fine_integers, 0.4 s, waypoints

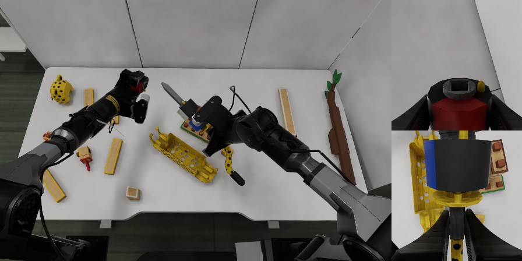R 295 -56 227, 33 31 -89, 76 -65 5, 14. L 460 168 223, 83 -36 -42, -34 25 -91, 52. Camera 4 -2 856, 43 -1 -90, 2 -100 2
29527,-5613,22702,-26490,-12360,-6625,1355,46024,16763,22252,-11309,19056,-11572,5164

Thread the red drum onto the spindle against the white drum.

29527,-5543,22737,-26478,-12346,-6632,0,45455,14287,28715,-6913,18389,-13028,1126
